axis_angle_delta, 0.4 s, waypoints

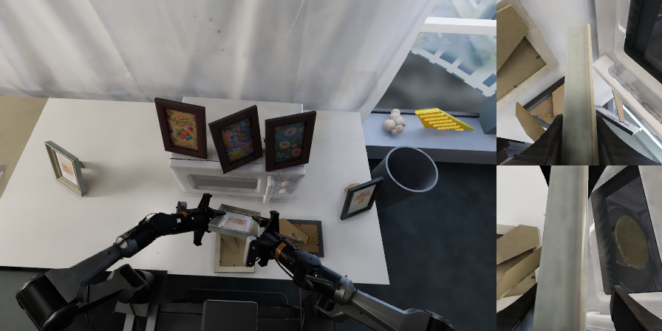R 178 -59 203, 55 57 -61, 79 -14 59, 52. L 212 54 163, 34 -67 -66, 80 -16 58, 20. Camera 4 -38 992, 43 1 -90, 7 -100 2

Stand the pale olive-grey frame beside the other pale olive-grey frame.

right position: -1.3 -1.4 1.2; rotation: -0.61 -0.58 0.53 0.7; gripper: 5.2
left position: 0.2 0.0 0.6; rotation: -0.77 -0.64 0.02 1.1; gripper: 0.0
